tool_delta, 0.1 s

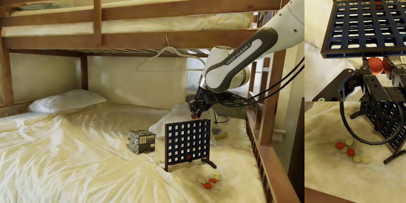R 223 235 888, -14 90 42, -93 2 -36, 30. Camera 572, 1 19 98, 100 -4 0

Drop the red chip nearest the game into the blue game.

R505500507500500500470
